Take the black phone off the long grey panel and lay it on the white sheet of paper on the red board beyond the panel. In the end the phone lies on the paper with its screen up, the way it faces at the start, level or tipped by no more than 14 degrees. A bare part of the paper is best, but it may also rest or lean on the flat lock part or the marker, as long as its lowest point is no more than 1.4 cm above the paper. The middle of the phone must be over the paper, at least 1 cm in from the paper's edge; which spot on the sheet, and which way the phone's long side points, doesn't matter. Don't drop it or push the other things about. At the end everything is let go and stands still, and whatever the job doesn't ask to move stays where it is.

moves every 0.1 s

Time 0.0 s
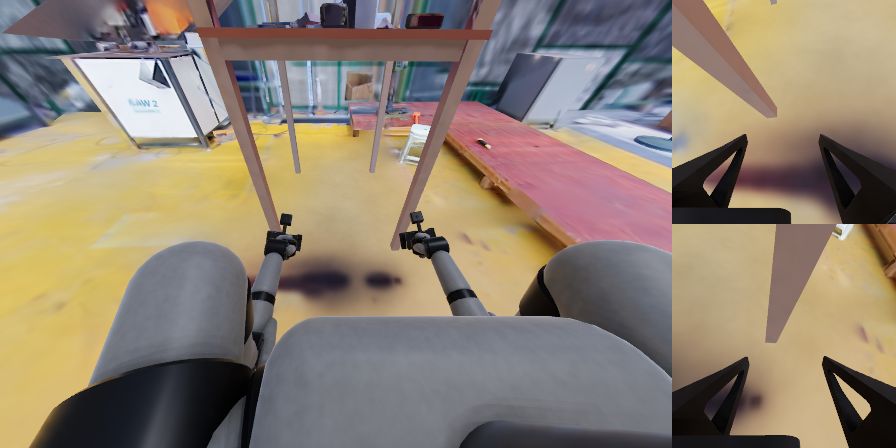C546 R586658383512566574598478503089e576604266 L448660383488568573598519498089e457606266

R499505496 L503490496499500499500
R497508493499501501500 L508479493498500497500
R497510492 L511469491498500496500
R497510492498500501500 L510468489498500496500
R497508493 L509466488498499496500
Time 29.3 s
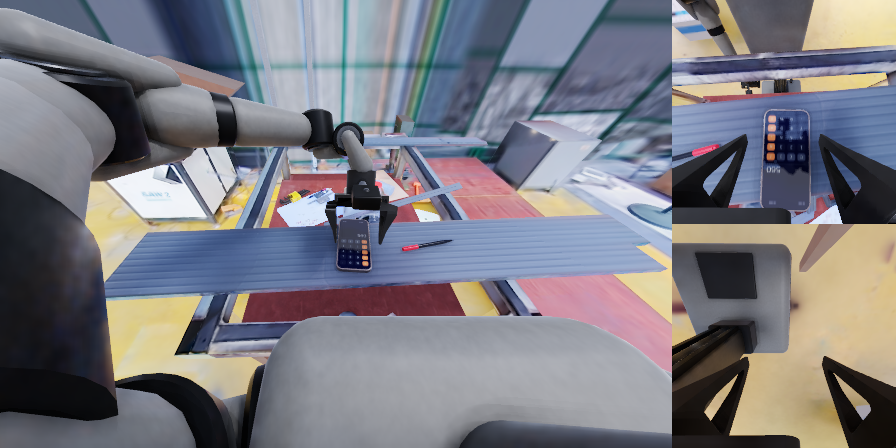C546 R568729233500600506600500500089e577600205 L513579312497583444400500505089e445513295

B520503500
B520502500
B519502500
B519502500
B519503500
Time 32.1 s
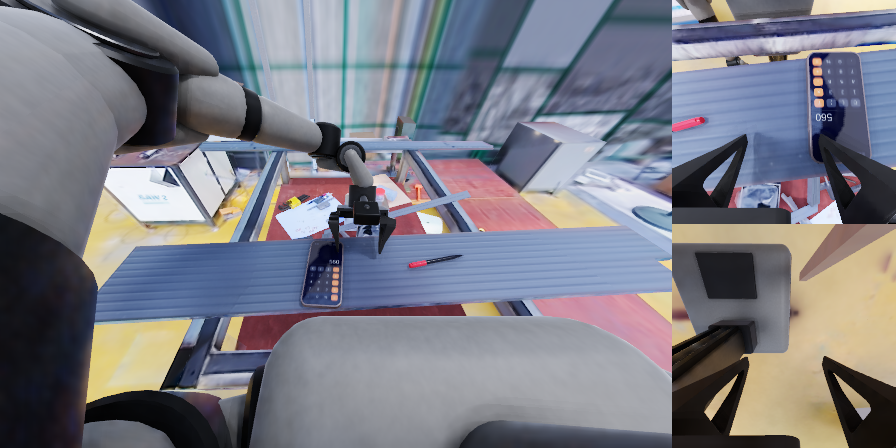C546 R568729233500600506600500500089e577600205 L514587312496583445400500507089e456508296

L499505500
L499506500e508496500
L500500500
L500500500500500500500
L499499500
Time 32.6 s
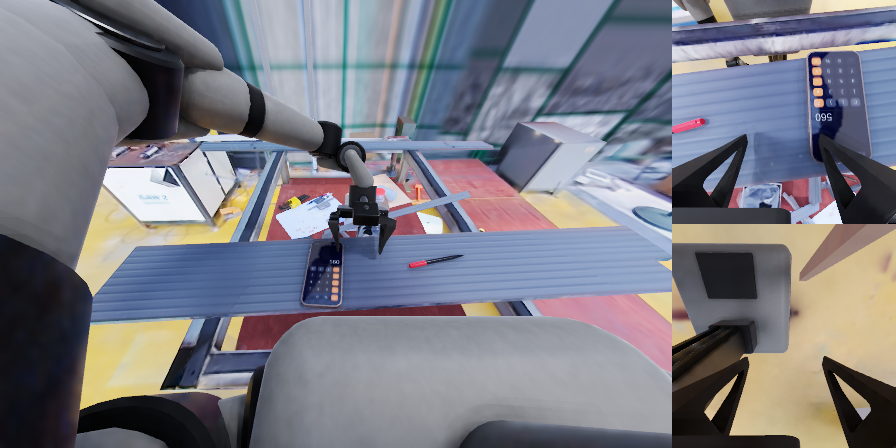C546 R568729233500600506600500500089e577600205 L514587312496583445400501509089e457506296

L499499500
L499498500
hold
L499492499
L499485499
L489482496
L479482492
L472489489500499501500e491482481
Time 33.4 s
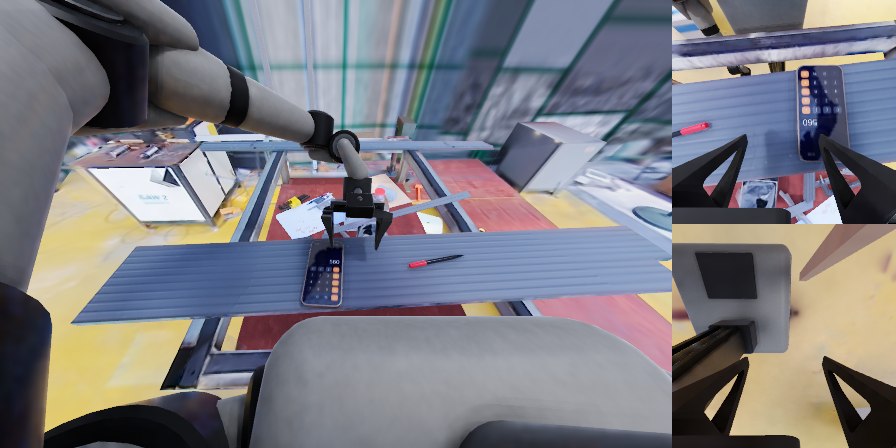C546 R568729233500600506600500500089e577600205 L509581310496583445400500508089e455502292

L473496490e493485484
L480497492
L490497495
L490498496
L489500495
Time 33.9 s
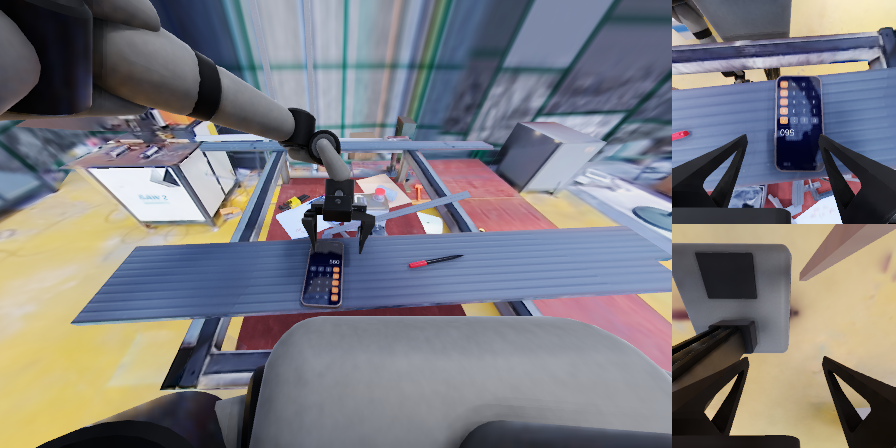C546 R568729233500600506600500500089e577600205 L501581307496583444400500506089e452499287

L488500494e502492493
L490500495500499500500e504492494
L492498497
L495498498
L494499498
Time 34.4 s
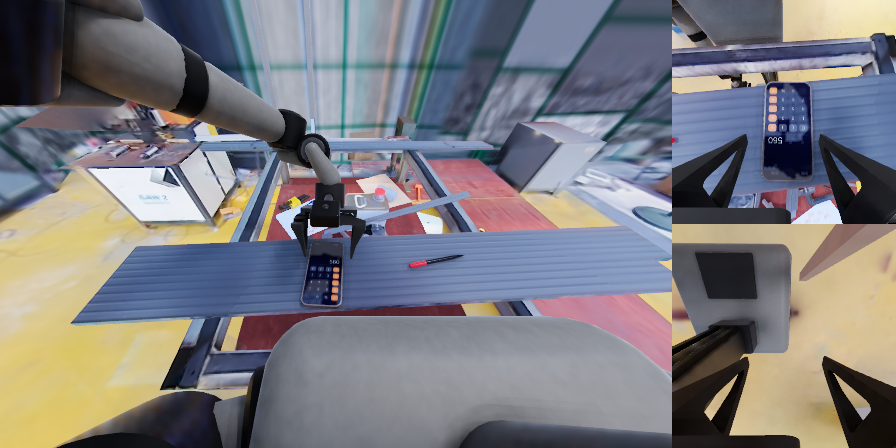C546 R568729233500600506600500500089e577600205 L497581305497583444400500506089e452497284

L492499498
L494499499
L497499498e503496499
L499500498e504497500
hold
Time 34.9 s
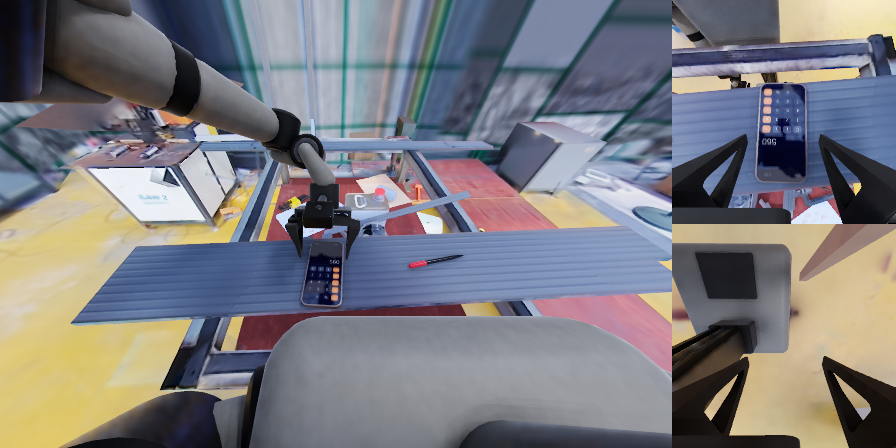C546 R568729233500600506600500500089e577600205 L495581304497583444400500505089e451496283

hold
hold
hold
L500502500
L500505500
L501504499
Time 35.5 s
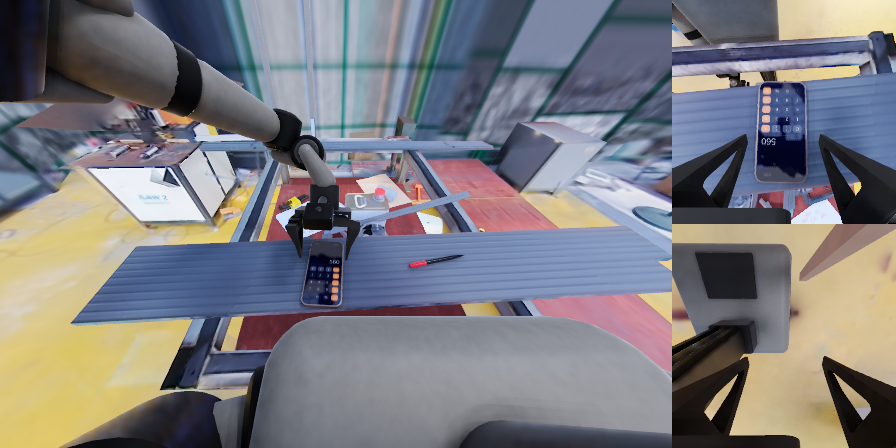C546 R568729233500600506600500500089e577600205 L495582304497583445400500506089e451496283

L501505499
L501507499499501500500
L500506499
L501506500
L501506501
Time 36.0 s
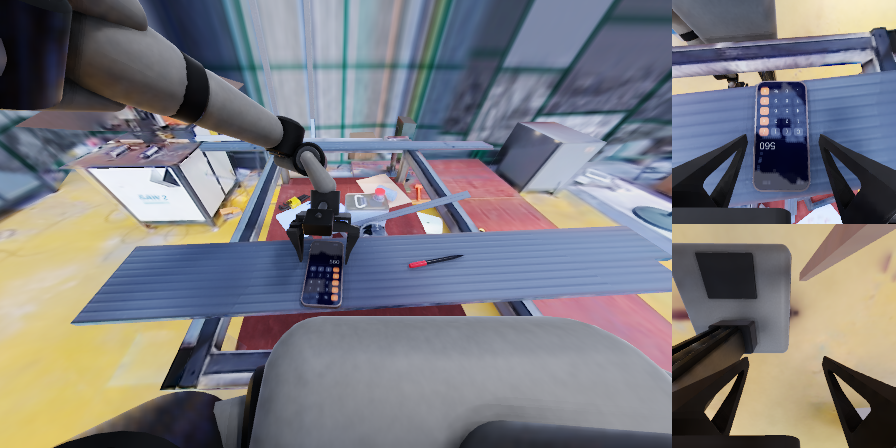C546 R568729233500600506600500500089e577600205 L495585304496583444400500508089e451497285

L501505500
L501505500
L501506501
L501505501
L501504501
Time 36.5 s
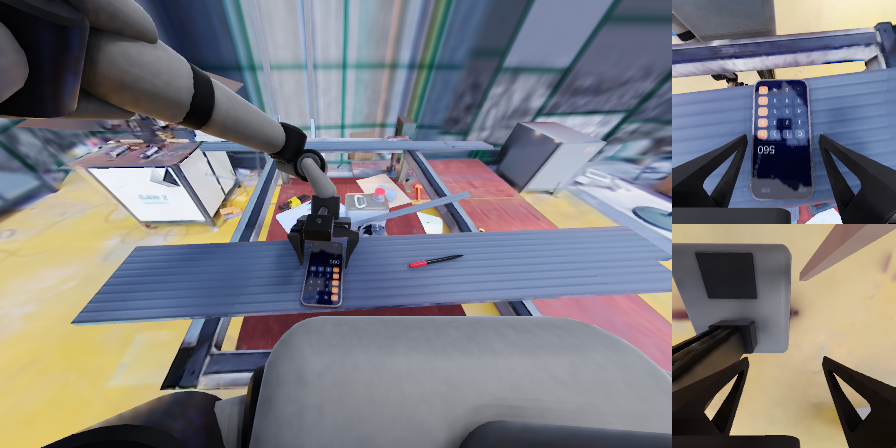C546 R568729233500600506600500500089e577600205 L495587303496582443400500508089e451499286

L501504502
L501506501
L501506501
L501505501
L501505501
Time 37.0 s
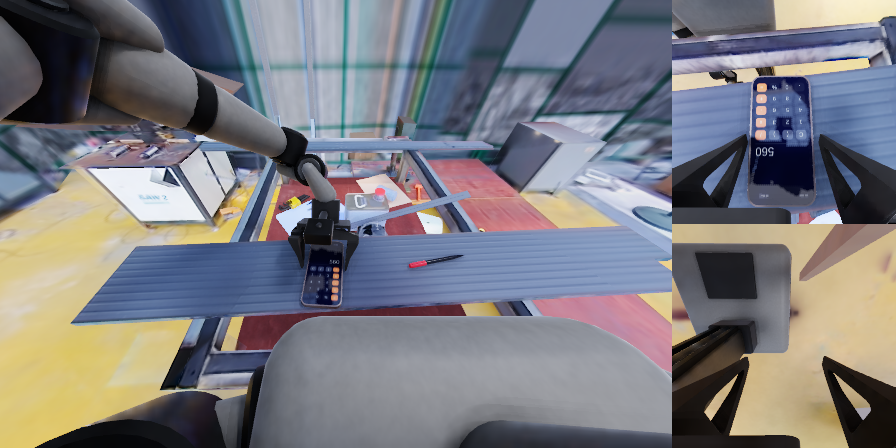C546 R568729233500600506600500500089e577600205 L495589303496582444400500508089e451500287

L501505501
L501505501
L500500500
L500500500500500500500
L500499500
L499498500
L499498500
L499498499
L499498499
L500498499
L500498500500499500460
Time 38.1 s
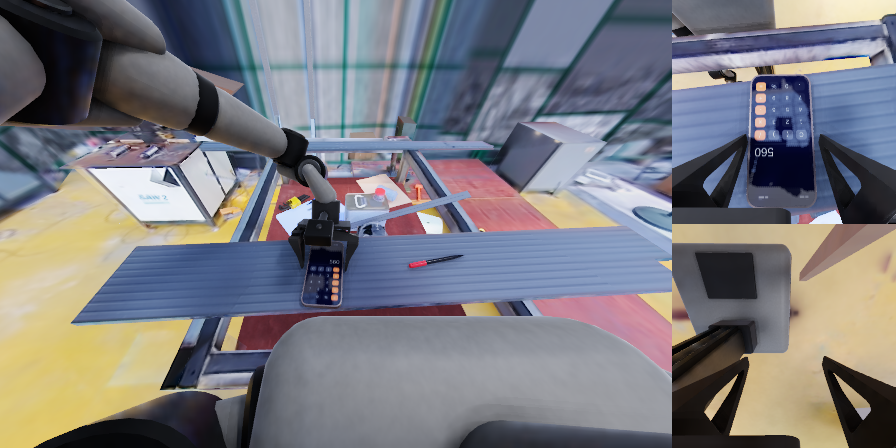C546 R568729233500600506600500500089e577600205 L495590303495583444400500508084e451500287

L500499499500499500460
L500499500500499500460
L500499499500500500460
L499499500500500500460
L500485500
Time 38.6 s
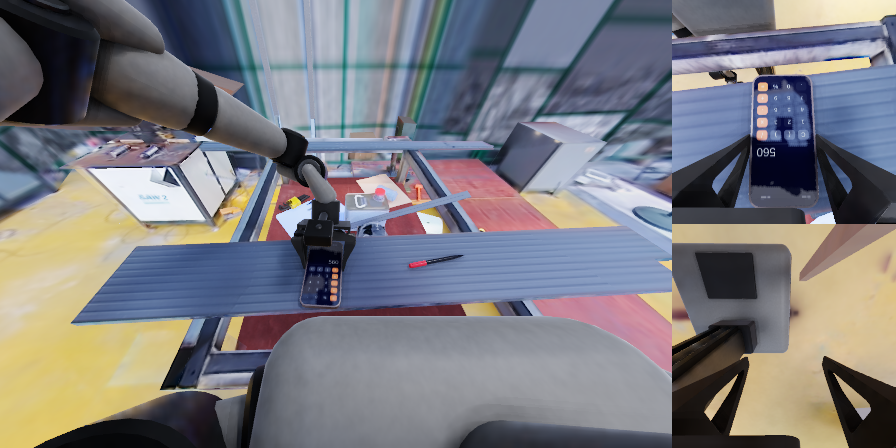C546 R568729233500600506600500500089e577600205 L495589303496582444400500508078e451499286

L500471500
L501463501
L500463501
L500478500
L499492501
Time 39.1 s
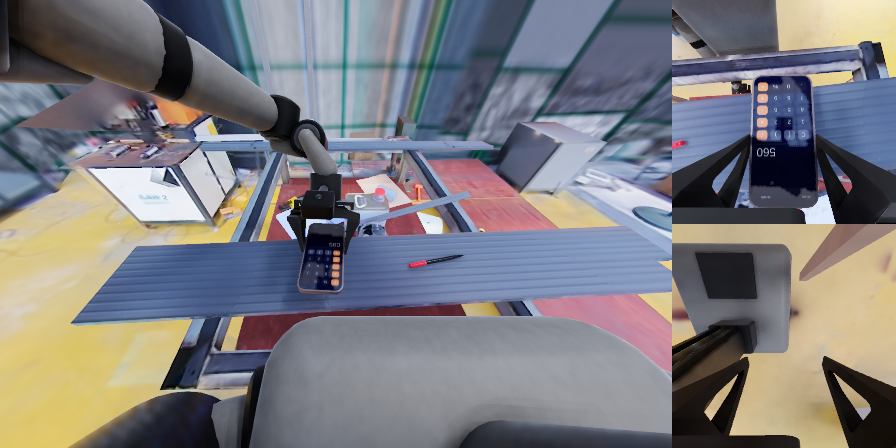C546 R568729233500600506600500500089e577600205 L495575304496583445400500508078e452493281

hold
hold
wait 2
L499499503499496500490
L499499507500492500490
L497500513500486500490
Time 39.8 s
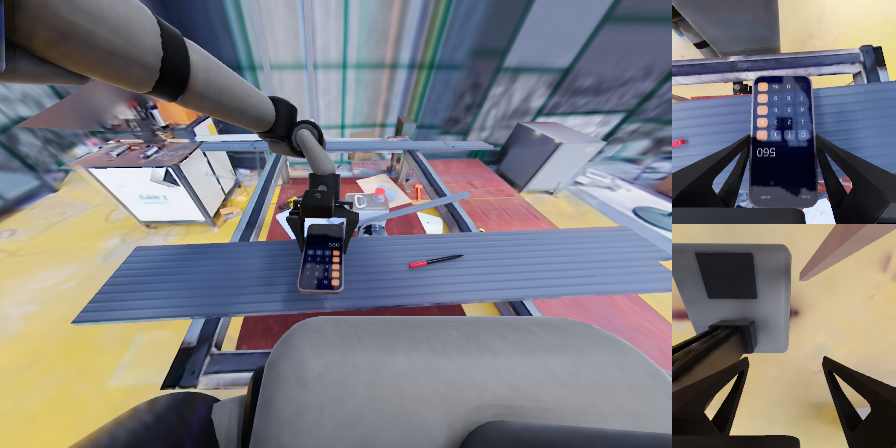C546 R568729233500600506600500500089e577600205 L495575304499582443400500503078e452493280

L496499519501481500490
L497499521501479500490
L498499521500479500490
L498498521500479499490
L497499521501479500490
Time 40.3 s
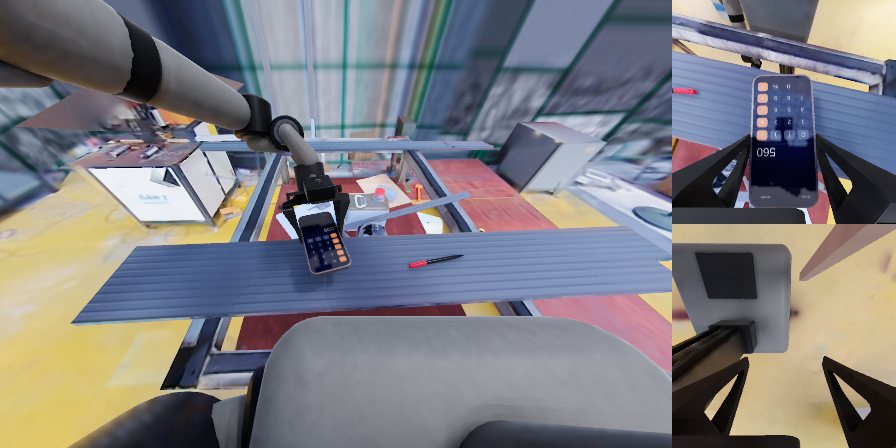C546 R568729233500600506600500500089e577600205 L494575313517582446405500470078e448494278

L496499521501480500490
L496499521501480500490
L496498522501479499490e486503493
L496498522501479500490e485503493
L496497522501480500490
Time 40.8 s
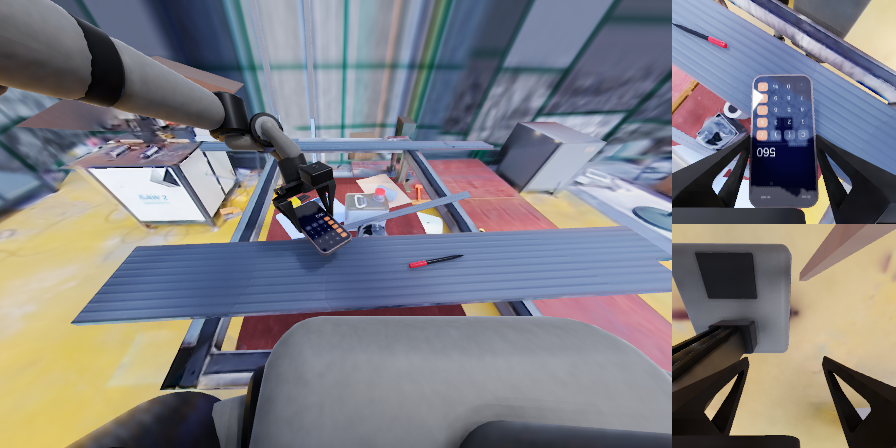C546 R568729233500600506600500500089e577600205 L490576323534583455421499439078e444495275

L497500518500481500490
L499499520501480499490
L497499520501480500490
L496498520501480500490e490501492
L497496520501480500490e490501492
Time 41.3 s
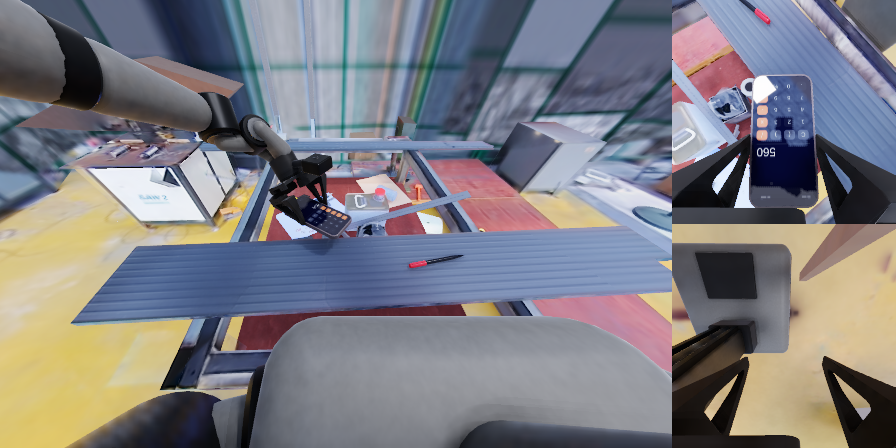C546 R568729233500600506600500500089e577600205 L489576332547583469446499416078e441495273

L496497521501480499490
L495499520501480500490
L497498520501480500490
L497496520501481500490
L496497521501481500490
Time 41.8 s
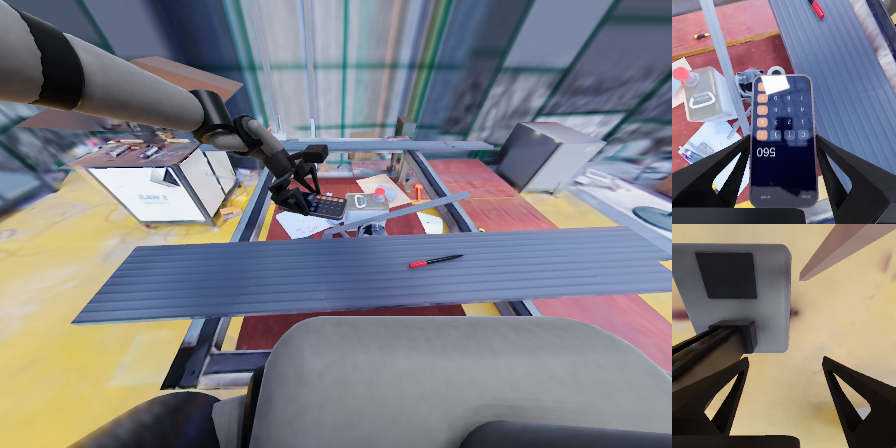C546 R568729233500600506600500500089e577600205 L487576342555583486477499403078e440494271

L496497521501480500490
L497497519501481500490e495501497
L497497519501482500490e495501497
L496497520501481500490
L495498520500480500490
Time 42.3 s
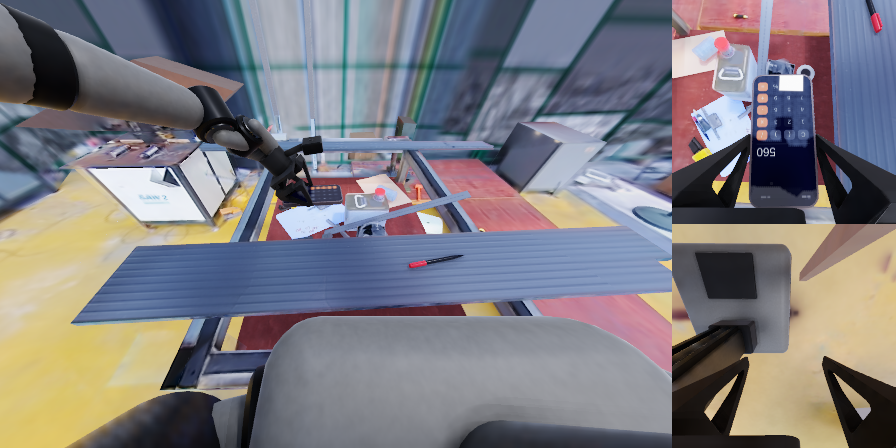C546 R568729233500600506600500500089e577600205 L485577351556583505510499401078e439494270

L497497520501481500490
L498496521501482501490
L498496520501482501490
L499496521501481501490
L497497521501481500490
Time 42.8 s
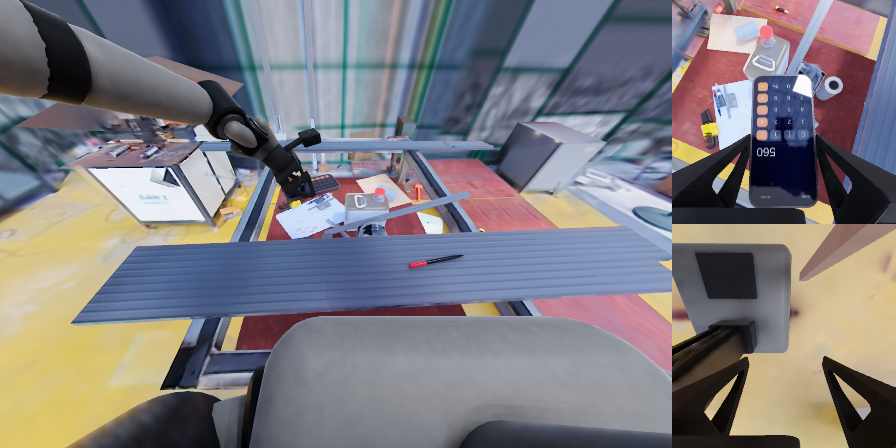C546 R568729233500600506600500500089e577600205 L483577360551583523542499409078e440494272

L498499520501482500490e499504508
L495501521501481501490e498506509
L494503519500480501490
L492508517499481501490
L494507519501481501490
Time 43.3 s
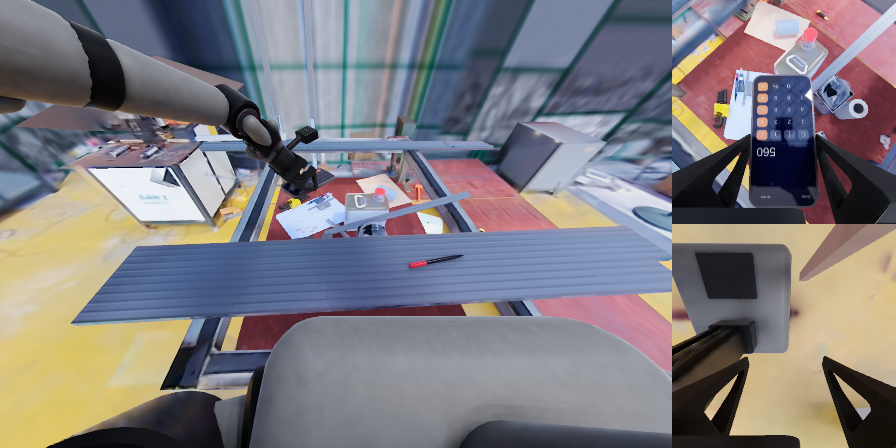C546 R568729233500600506600500500089e577600205 L481579368542583537568498426078e440497276

L492514523501482501490
L490520526500484501490
L492517521500489501490
L493523516499489501490
L492526518500488500490
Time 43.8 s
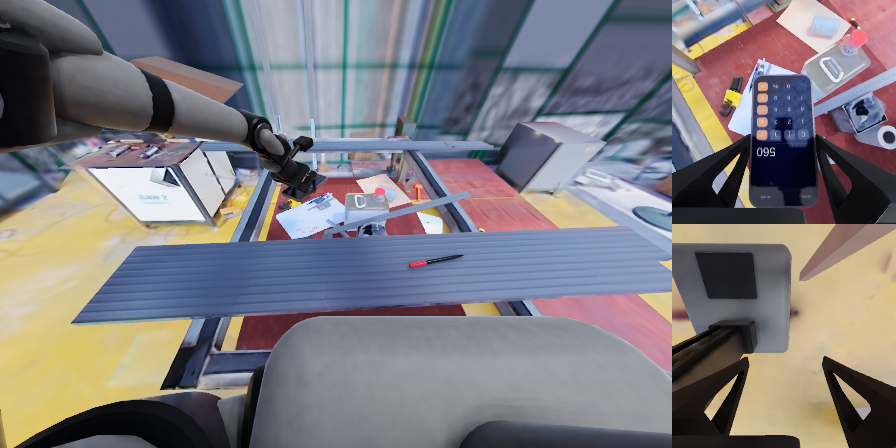C546 R568729233500600506600500500089e577600205 L477590378529584546585499448078e442505286

L491525520501488500490
L491528518501488500490
L492530517501487500490
L493530516501487500490e503527518
L494532513500490501490
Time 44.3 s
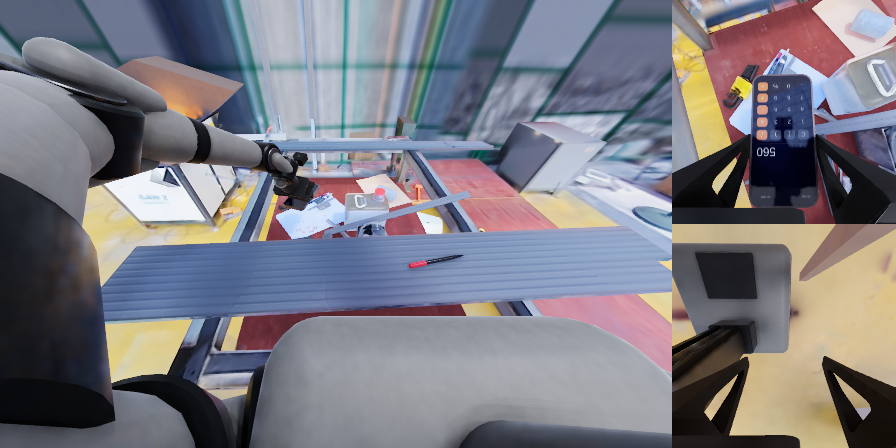C546 R568729233500600506600500500089e577600205 L472606386518584551594500467078e444516294

L493533511500492500490
L493533509500492500490
L494533507501492500490
L495533505501493500490
L496531504500494500490
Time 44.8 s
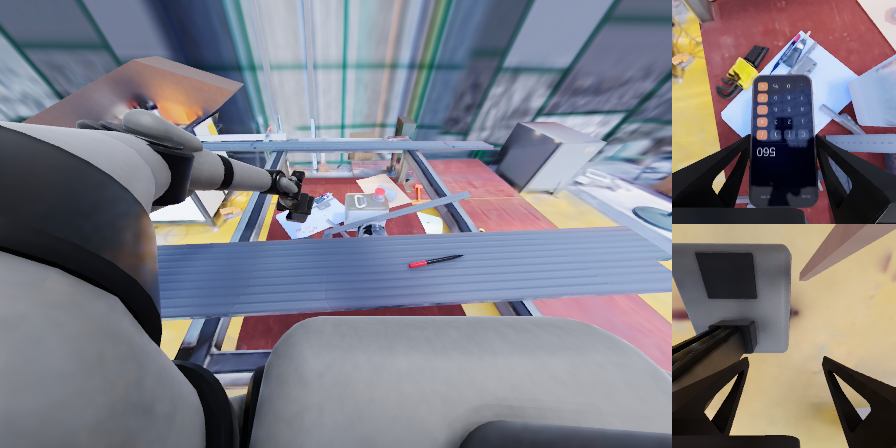C546 R568729233500600506600500500089e577600205 L468623388512584553598499479078e446529299

L497519504500496501490
L499513504501497501490
L499511505502497500490
L497513504502496500490
L496511503501497501490e510505504
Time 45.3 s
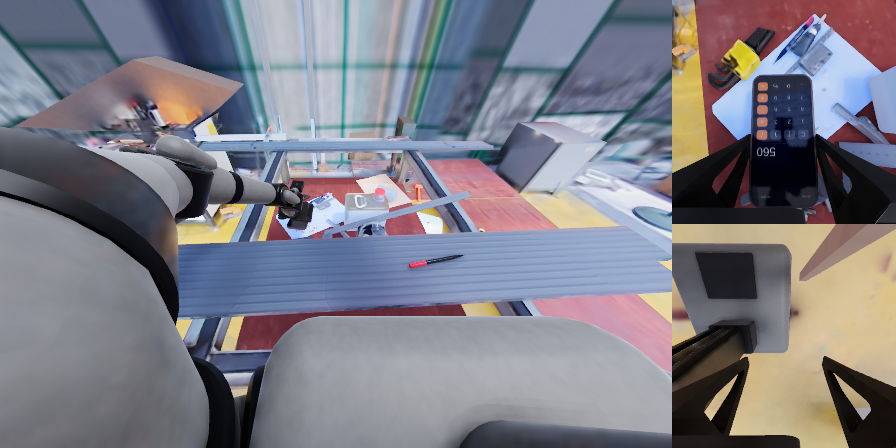C546 R568729233500600506600500500089e577600205 L467633388508584554599499485078e448535301

L498508503501498501490e511502504
L501501506
L502501506501499500490
L500503504501498500490
L500505503
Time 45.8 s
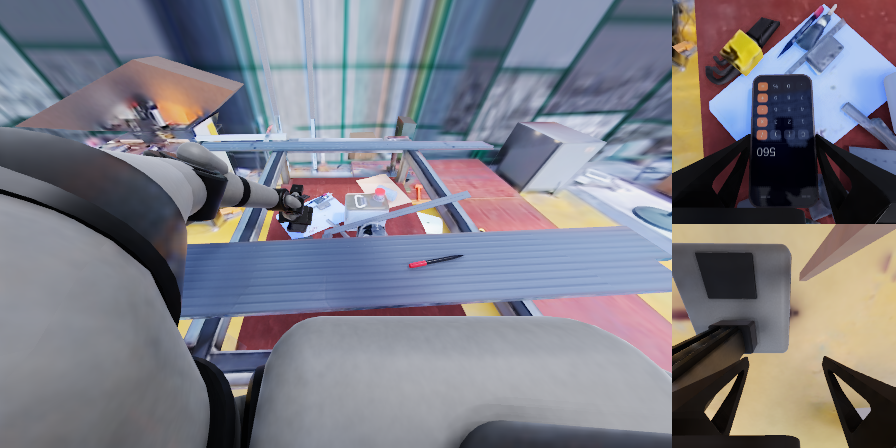C546 R568729233500600506600500500089e577600205 L466637388507584554599500487078e451537303

L500504503501498500490
L500500504
L500497504
L500495504
L499495504
L499495504
L499495504
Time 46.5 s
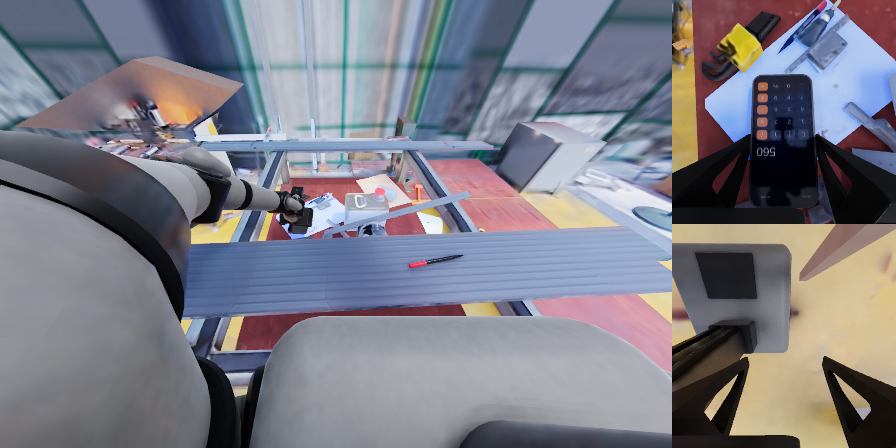C546 R568729233500600506600500500089e577600205 L466638388506584554599500489078e451539303

L499496504
L500497503
L501497501
L501498500
hold
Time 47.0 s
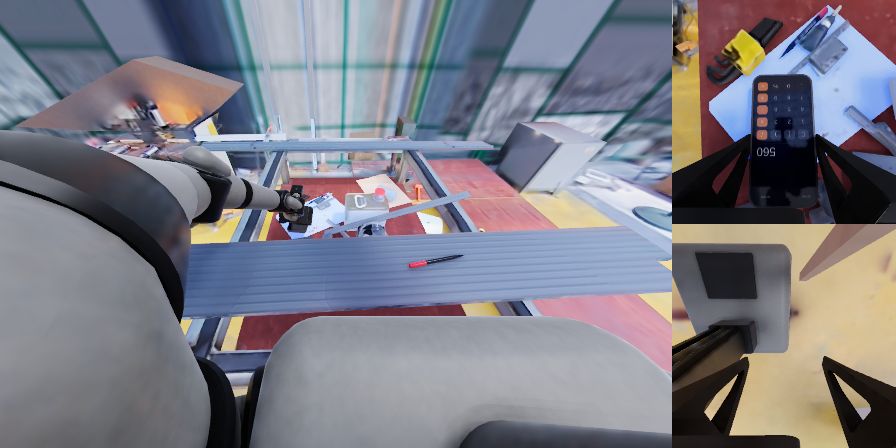C546 R568729233500600506600500500089e577600205 L465637389505584555599501489078e452539303

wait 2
L499502500
L497505501
L498506501
L498507501
L500507502
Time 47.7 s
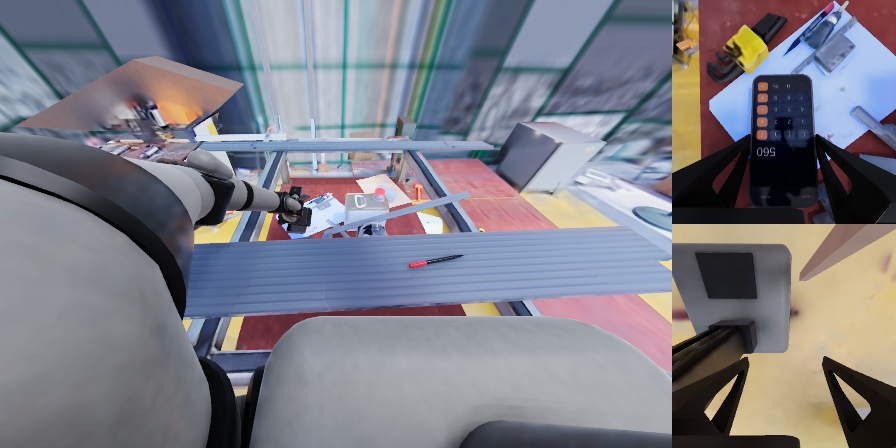C546 R568729233500600506600500500089e577600205 L464639390505584555600501490078e452540303

L500506502500500500490
L500507501
L501507501
L501507500e508502502
L501507500e508502502
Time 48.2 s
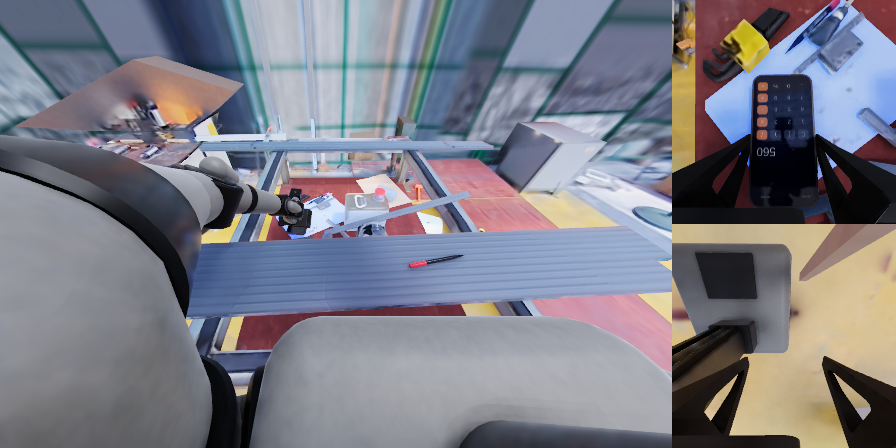C546 R568729233500600506600500500089e577600205 L463642390504583555600501491078e454543304

L503506500
L502505501
L502506500
L502506500
L502505500
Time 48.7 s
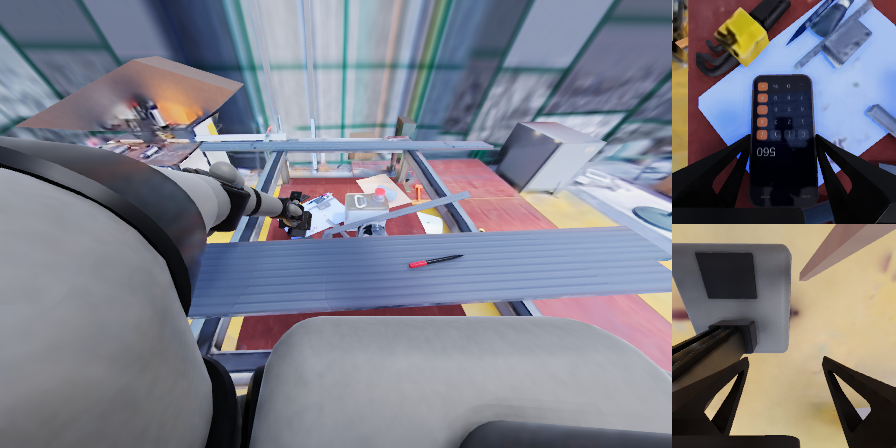C546 R568729233500600506600500500089e577600205 L463645390504584555600501491078e456544304

L502505500
L502506500
L502507499
L502507499
L502507499
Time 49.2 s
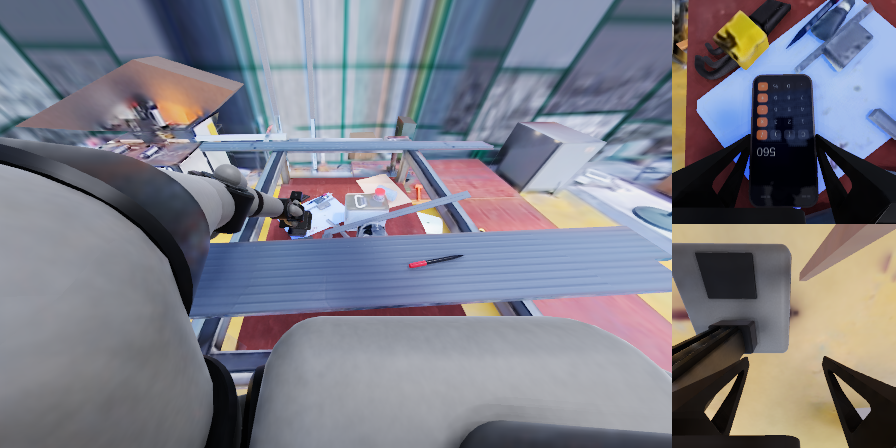C546 R568729233500600506600500500089e577600205 L464645392504583556600501491078e457545305

L502509498
L500500500500500500490
L500500500
hold
L501503498
L500503498
L500502498
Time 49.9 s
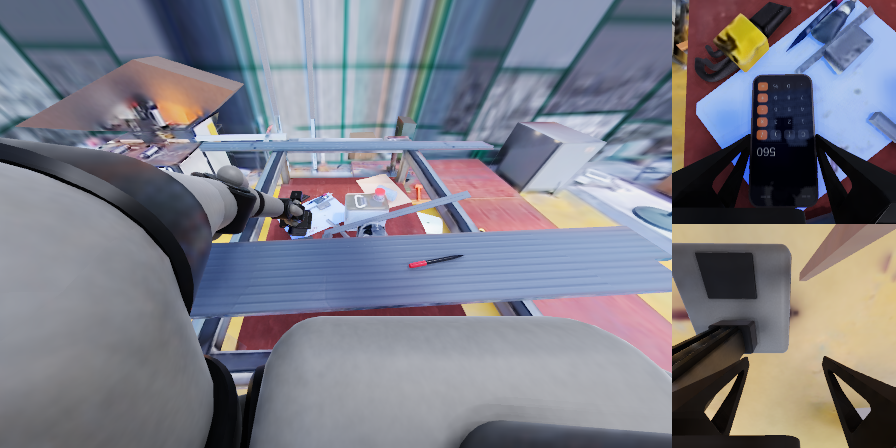C546 R568729233500600506600500500089e577600205 L464645393504582556600501492078e458546305

L500501499500500500514
L500501499500500500512
L500501499500500500512
hold
hold
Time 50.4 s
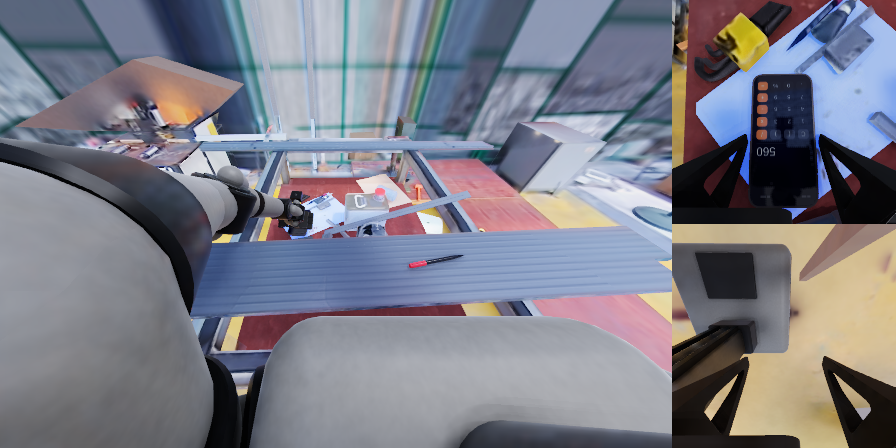C546 R568729233500600506600500500089e577600205 L464646393504582556600501492088e457546305

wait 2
L500496499
L500491500
L501484500
L499479500
L501467499500501500500
L504460496500502501500
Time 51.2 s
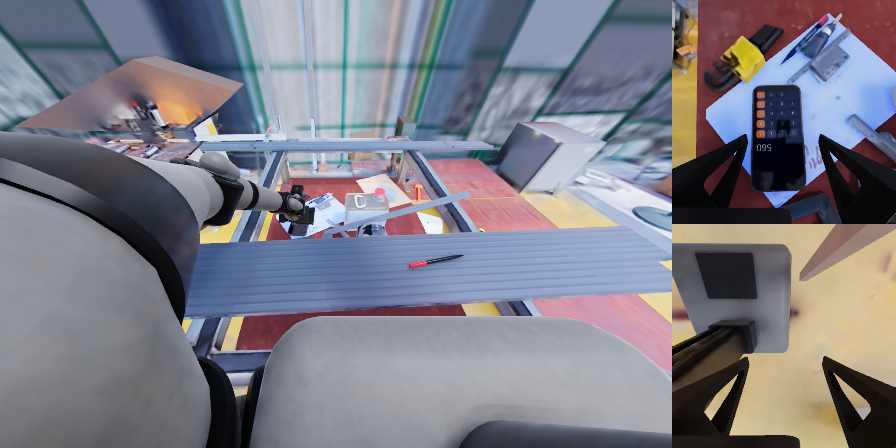C546 R568729233500600506600500500089e577600205 L466637392506582557599500489089e454539304

L508454494499504501500
L510452493499505500500
L508458493500504500500
L505465493500504500500
L501481495
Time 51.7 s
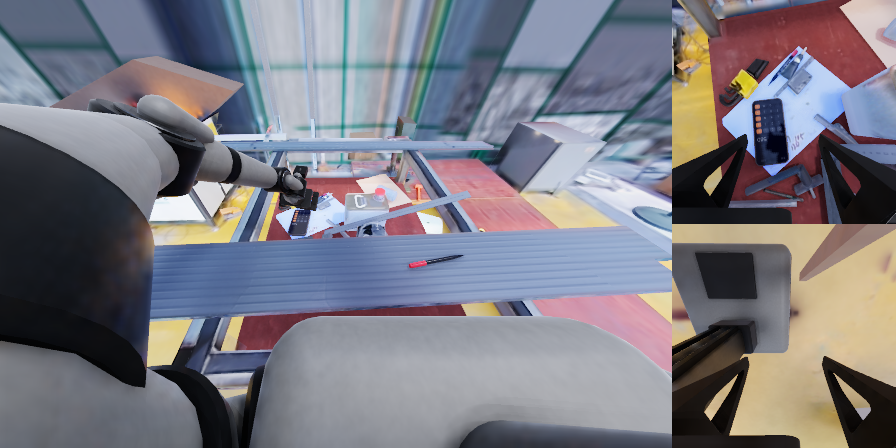C546 R568729233500600506600500500089e577600205 L471617391511581558598501481089e450524300

L498494496
L499500497
L500502496
L499502496
L500502496
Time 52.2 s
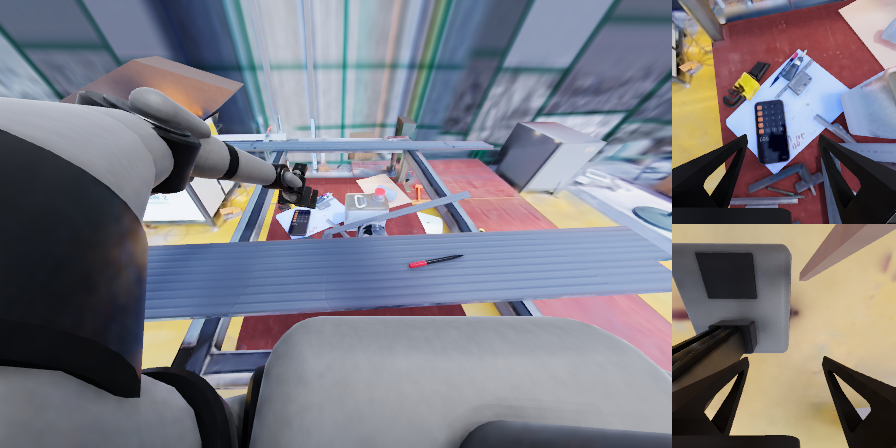C546 R568729233500600506600500500089e577600205 L471616390511581558598501481089e450523299

L500501497
hold
hold
hold
hold
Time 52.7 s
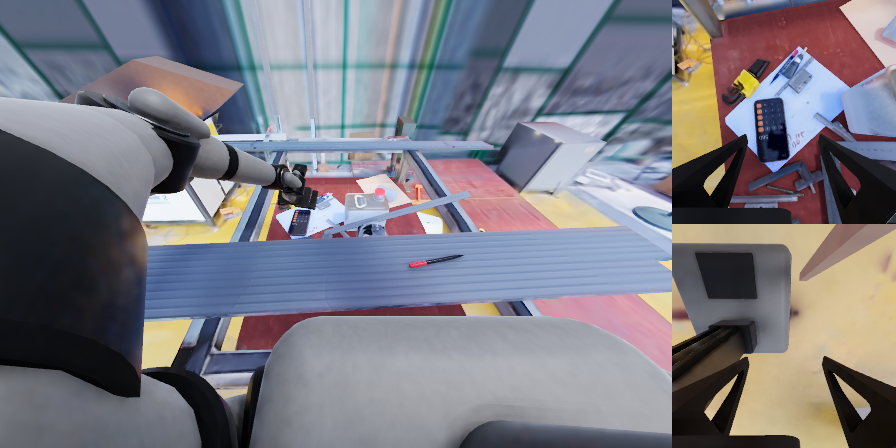C546 R568729233500600506600500500089e577600205 L471616390511581557598501481089e450523299

hold
hold
hold
hold
hold
